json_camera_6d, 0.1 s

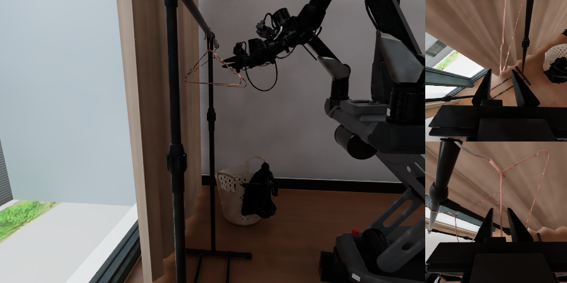R 62 -403 1326, -98 17 -12, -2 50 87, 28. L 139 -297 968, -79 40 46, 56 17 81, 39. Camera 361, -1 -97 -24
{"right": {"position": [0.062, -0.403, 1.326], "rotation": [-0.203, -0.852, 0.483, -0.018, 0.497, 0.868], "gripper": 0.028}, "left": {"position": [0.139, -0.297, 0.968], "rotation": [-0.249, -0.899, 0.361, 0.557, 0.172, 0.812], "gripper": 0.039}}

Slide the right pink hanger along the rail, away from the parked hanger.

{"right": {"position": [0.082, -0.407, 1.328], "rotation": [-0.202, -0.852, 0.483, -0.019, 0.497, 0.868], "gripper": 0.039}, "left": {"position": [0.126, -0.291, 0.976], "rotation": [-0.249, -0.898, 0.362, 0.558, 0.172, 0.811], "gripper": 0.034}}
